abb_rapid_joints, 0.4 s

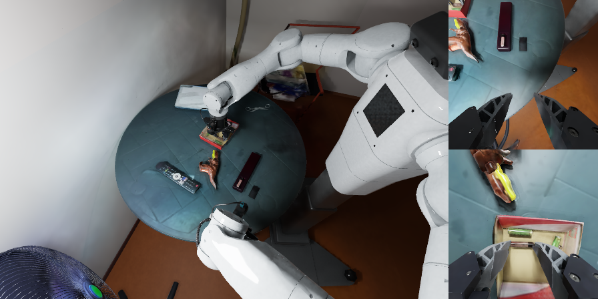R joints -26 -45 4 -77 14 54 56, 451 -244 21, 0 0 -100, 89 -45 0, 47. L joints 8 -33 13 -94 -17 4 -66, 367 176 85, -16 -34 -93, -90 44 0, 41. Camera 398 336 753, 3 -57 -82, -100 -5 0
T_ROB_R: MoveAbsJ [-25.5,-45.3,4.3,-77.2,14.2,54.3,56.3], vmax, fine, tool0;
T_ROB_R: g_MoveTo 46.5;
T_ROB_L: MoveAbsJ [8.2,-33.0,13.4,-94.3,-17.5,3.7,-66.2], vmax, fine, tool0;
T_ROB_L: g_MoveTo 40.5;

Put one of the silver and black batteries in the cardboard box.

T_ROB_R: MoveAbsJ [-25.8,-45.5,4.4,-76.9,14.3,54.1,56.0], vmax, fine, tool0;
T_ROB_R: g_MoveTo 53.9;
T_ROB_L: g_MoveTo 40.1;
